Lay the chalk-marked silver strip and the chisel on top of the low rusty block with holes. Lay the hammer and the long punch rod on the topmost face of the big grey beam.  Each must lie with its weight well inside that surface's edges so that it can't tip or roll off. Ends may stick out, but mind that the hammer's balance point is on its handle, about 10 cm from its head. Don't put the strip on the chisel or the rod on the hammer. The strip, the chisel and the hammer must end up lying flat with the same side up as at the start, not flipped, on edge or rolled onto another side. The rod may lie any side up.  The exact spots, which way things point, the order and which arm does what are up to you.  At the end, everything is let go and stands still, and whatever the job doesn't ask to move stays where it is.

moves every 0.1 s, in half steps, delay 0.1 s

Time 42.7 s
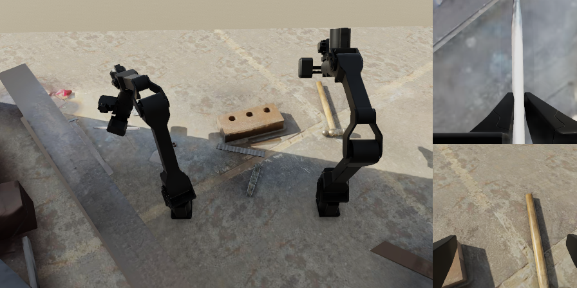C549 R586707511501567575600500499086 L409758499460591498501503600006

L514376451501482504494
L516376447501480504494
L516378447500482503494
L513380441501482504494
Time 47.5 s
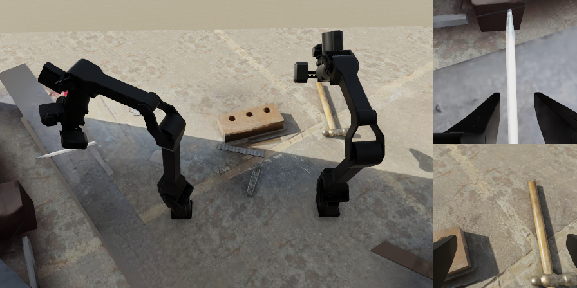C549 R580713504503573568600499497082 L394709438455588485469501595026

R433566426469510502494 L547466599497572514509
R433566423467512501500 L550482602500574511509
R431566422467510501494 L555492599501576510511
R431566422467510503500 L560492595503576511500
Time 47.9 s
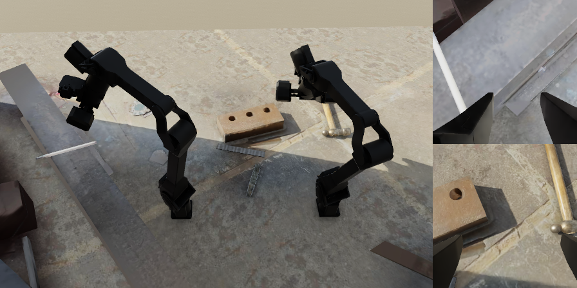C549 R566725489508586550599497490074 L404704459447584511521500598036

R431568422469512505495 L567496588504576513508
R431568422469512505500 L574494584507576513505
R430566420469512505495 L580494579510576510509
R430566420466510505500 L583496576512576510506
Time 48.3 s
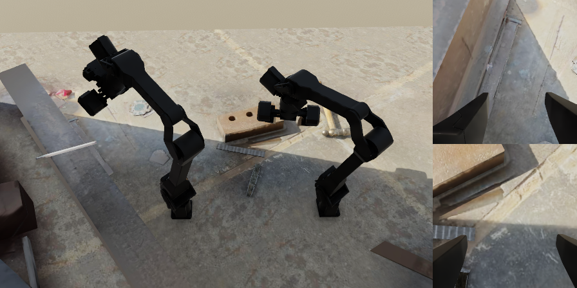C549 R552738473509595530598496483067 L419704476455579541568500574045

R430566420467510506495 L587498572512576510509
R430566423467512506500 L591496568514576509505
R437560430470510506495 L587496560514570506508
R442554436474510508500 L583496553515564505500
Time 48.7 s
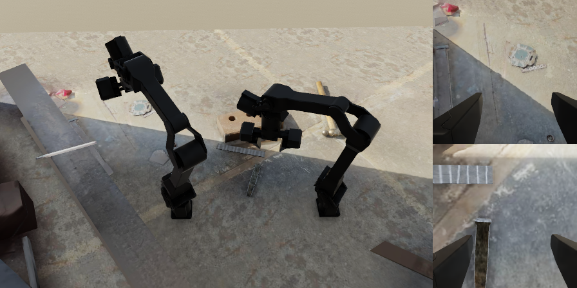C549 R539751458507599508597495475061 L436703490480572567595499530054

R453544448480508505500 L567498541511550503506
R460536458484506504500 L553498533508540503500
R479518478491504503500 L526498516504520502500
R493506493 L510500505503508500500
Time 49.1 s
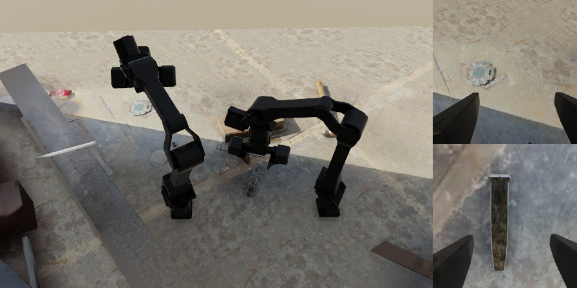C549 R531758450504600498596495472060 L448703497499567574600499502058

hold
hold
hold
hold
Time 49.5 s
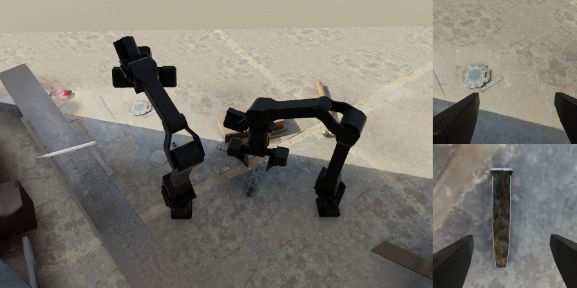C549 R532758450504600497596495471060 L447703496500567574600499502058

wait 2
R490532495500502500485
R479564490500504500485
R482576490500504500494
R489568491
R496544496
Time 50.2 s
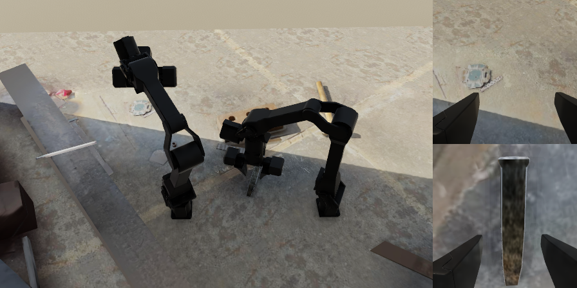C549 R529771449504600498595495470042 L447703496500567574600499502058

R500524497
R500508500
hold
hold
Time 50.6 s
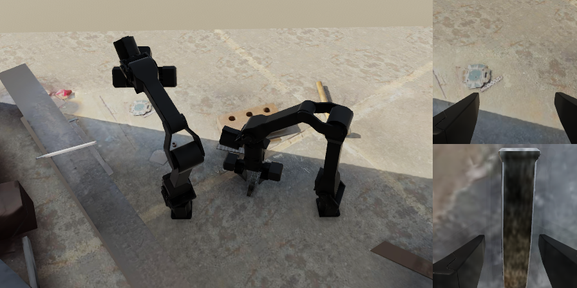C549 R529774448504600498595495470042 L447703496500567574600499502058

hold
hold
R501500499500500500460
R501500499500500500460
R500500500500500500472
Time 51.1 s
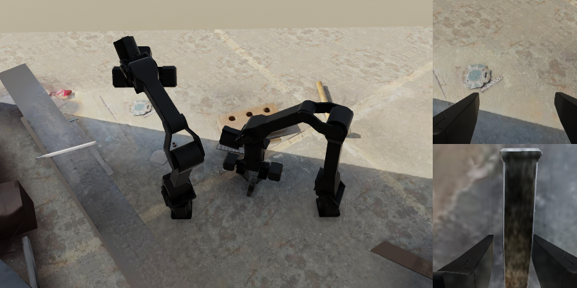C549 R529774448504600498595495470017 L447703496499567574600499502058

R499500501500500500483
R500498500500500500483
R499498499500500500483
R499468501
R500438500
R502410520500494500490
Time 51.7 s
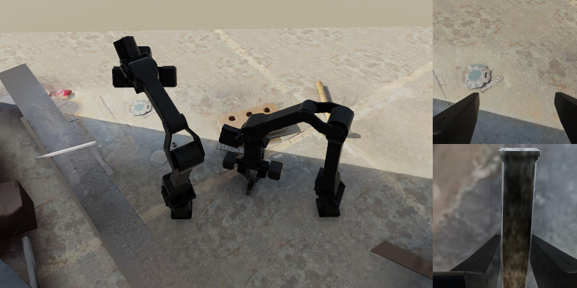C549 R528768448504600498595495470017 L447703496499567574600499502058

R507398543500490500490
R515426582501478501490
R520460608500470500490
R522486625500466500490
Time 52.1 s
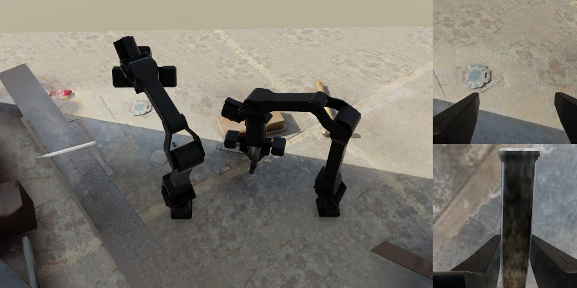C549 R530754463504600497598495483017 L447703496499567574600499502058

R522492625500466500490
R525496625500466500490
R523496627500466500490
R523496627500466500490
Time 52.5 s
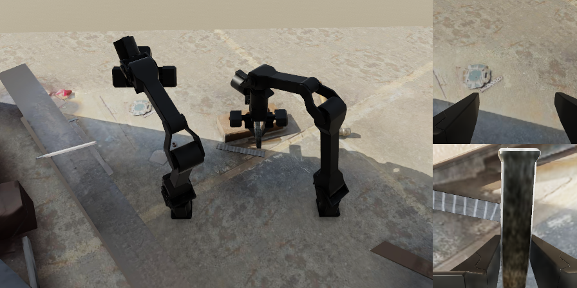C549 R535753488504600496600496506017 L447703496499567574600499502058

R523496627500466500490
R519500617500468500490
R517508605500470500490
R511530567500480500490
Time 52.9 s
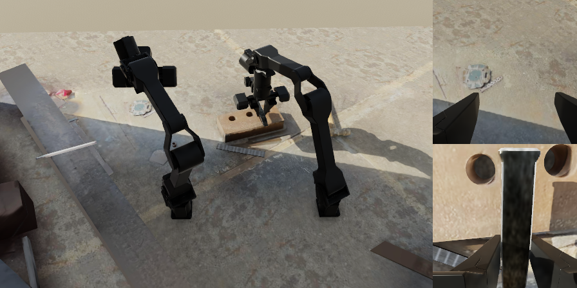C549 R539756513504600495596498529017 L447703496499567574600499502058

R506550536500490500490
R501540510
R500522503
R500504500
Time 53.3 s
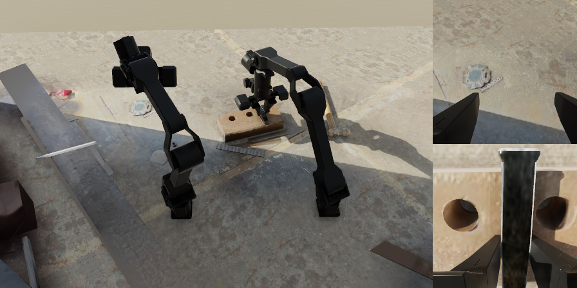C549 R540762515504600495595498531017 L447703496499567574600499502058

hold
hold
hold
R499502499500500500520
R500502500500500500520
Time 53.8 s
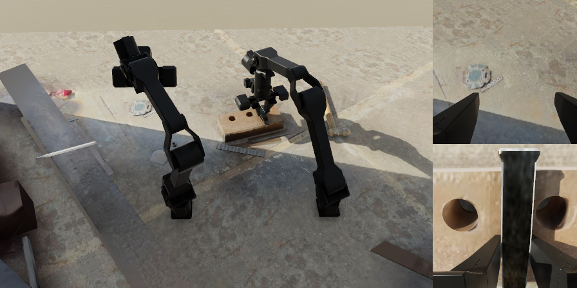C549 R540762515504600495595498531018 L447703496499567574600499502058

R500500500500500500519
hold
hold
hold
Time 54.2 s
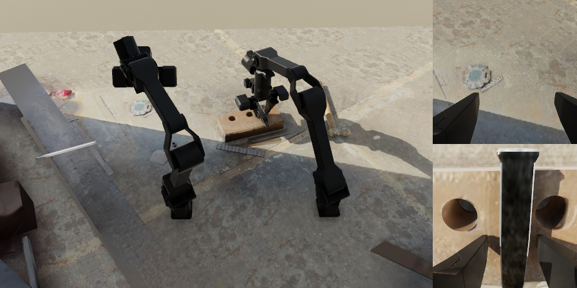C549 R540762515504600495595498531037 L447703496499567574600499502058

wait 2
R499468499
R499436499500498500500
R480430473500474500500
R462442448500452500500
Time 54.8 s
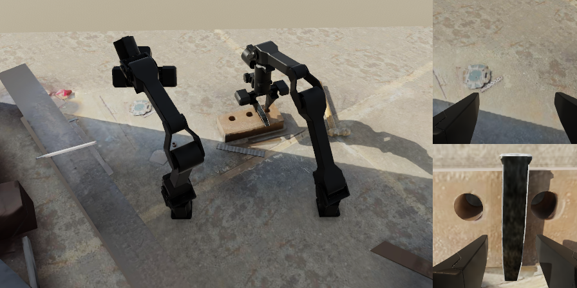C549 R538751512504600496591498541037 L447703496499567574600499502058

R447480429499434501509
R444510423499430501509
R441526421500428500511
R440526422500428500500
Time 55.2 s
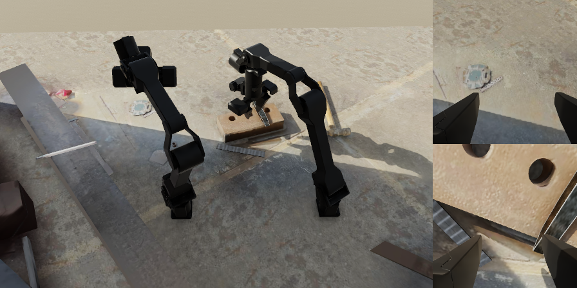C549 R528752499505600496566500575047 L447703496499567574600499502058

R448522428500432500508
R452520435500438500505
R463516449500452500506
R470514460500462500500
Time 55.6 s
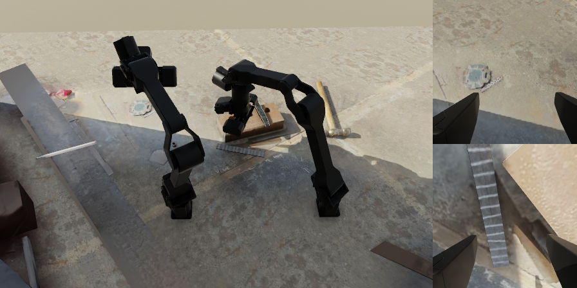C549 R518756486505600497528501596054 L447703496499567574600499502058

R485506478500480500500
R496502493500494500500
hold
hold
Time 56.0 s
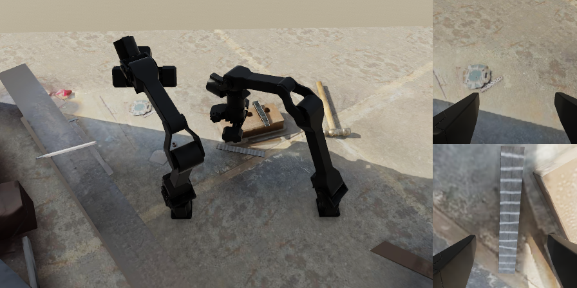C549 R517756483505600498520501598056 L447703496499567574600499502058

hold
hold
R507536496500504500490
R516572493500506500490
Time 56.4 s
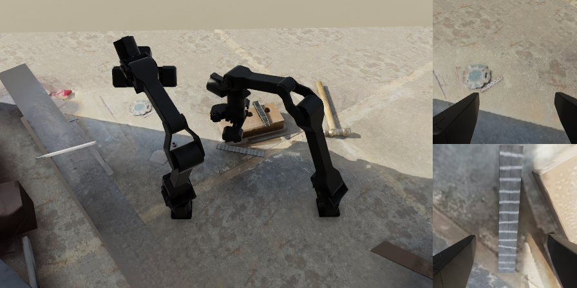C549 R518758483505600498521501598052 L447703496499567574600499502058

R516584493500506500492
R513574496
R507544499
R503524500
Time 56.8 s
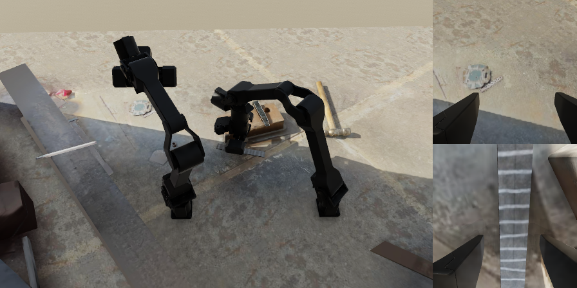C549 R520773482505600498524501597043 L447703496499567574600499502058

R499508501
hold
hold
hold
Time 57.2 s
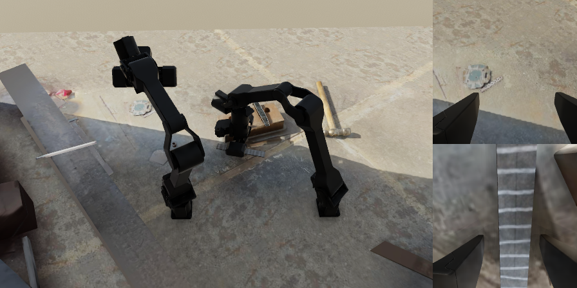C549 R520773481505600498524501597043 L447703496499567574600499502058

R501504499
R501508499
R500510500
R499510501
R500500500
R500500500
R499502499
